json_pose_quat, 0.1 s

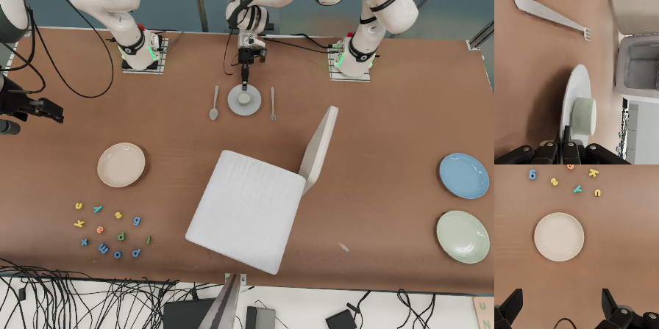R 566 -520 432, -9 -9 -99, 1 -100 8, 89. L 157 0 28, 90 -3 -44, 44 0 90, 5. Camera 873 36 1030, -32 -1 -95, -4 100 0
{"right": {"position": [0.566, -0.520, 0.432], "rotation": [0.043, 0.998, 0.002, -0.045], "gripper": 0.089}, "left": {"position": [0.157, 0.000, 0.028], "rotation": [0.381, 0.605, 0.596, 0.365], "gripper": 0.005}}

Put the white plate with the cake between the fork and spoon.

{"left": {"position": [0.154, 0.007, 0.025], "rotation": [0.373, 0.611, 0.594, 0.367], "gripper": 0.000}}
